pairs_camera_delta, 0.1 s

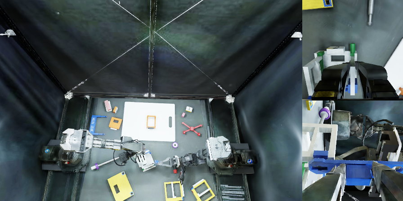R 46 370 1098, -98 16 -8, 2 -37 -93, 25. L -72 335 1153, -9 44 90, -38 -84 37, 9. Camera 1254, 3 -42 -91

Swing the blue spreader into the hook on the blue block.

R: position x=-4 y=+7 z=-1 rotation rx=-0.3 ry=+0.0 rz=-0.8 grip=-25 | L: position x=+0 y=+0 z=+0 rotation rx=+0.1 ry=+0.1 rz=+0.0 grip=-9
